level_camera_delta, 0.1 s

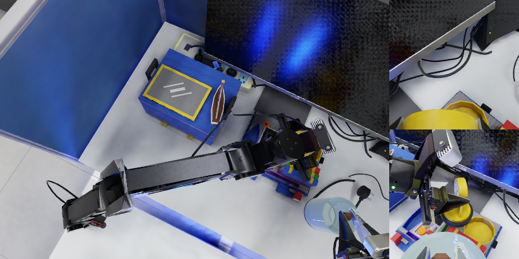R 298 528 -27, -14 37 92, 99 0 15, 15. L 297 636 154, 84 43 32, 31 10 -95, 50. Camera 828, 0 96 28, 100 0 0

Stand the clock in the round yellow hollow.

R500500500500500500485 L528484503509501494489
